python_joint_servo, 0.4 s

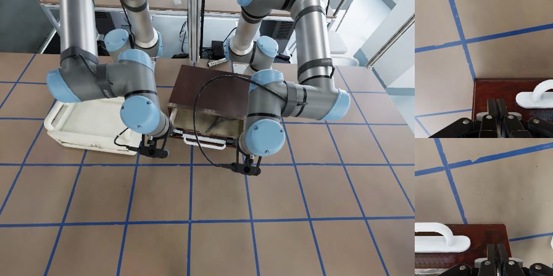R joints 102 -67 80 -81 -81 21, 500 -88 195, -41 8 -91, -18 -98 0, 6. L joints -97 -119 -72 -104 92 2, 551 180 192, -42 7 -90, -18 -98 0, 5. Camera 876 8 809, -50 7 -86, 3 100 6
right.servo_j([1.783, -1.163, 1.389, -1.420, -1.419, 0.372])
right.gripper.move(0.006)
left.servo_j([-1.695, -2.073, -1.253, -1.811, 1.602, 0.042])
left.gripper.move(0.005)

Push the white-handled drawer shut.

right.servo_j([1.788, -1.137, 1.440, -1.347, -1.363, 0.350])
right.gripper.move(0.004)
left.servo_j([-1.695, -2.090, -1.311, -1.890, 1.611, 0.035])
left.gripper.move(0.004)
